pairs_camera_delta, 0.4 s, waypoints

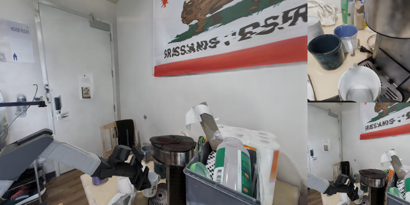R -41 391 609, 78 38 49, 48 12 -87, 69. Camera 562, -1 -99 -13

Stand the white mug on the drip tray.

position x=+36 y=-2 z=-13 rotation rx=+1.1 ry=+1.1 rz=-3.0 grip=-41
